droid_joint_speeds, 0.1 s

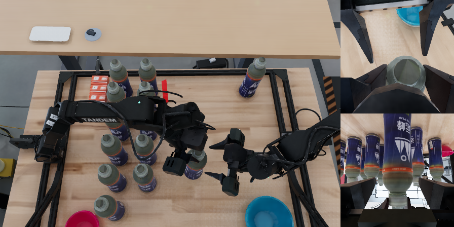R joints 29 70 52 -20 35 25, -79 -109 221, 19 83 -52, -97 23 1, 77. L joints -3 118 124 -57 12 14, -70 -67 262, -25 -60 -76, -92 38 0, 39. Camera -293 4 1018, 42 1 -91, -1 -100 -1

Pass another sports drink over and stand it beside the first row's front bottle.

[0.05, -0.06, 0.01, -0.10, 0.05, 0.05, 0.03, 0.00, 0.00, 0.00, 0.00, 0.00, 0.00, 1.00]
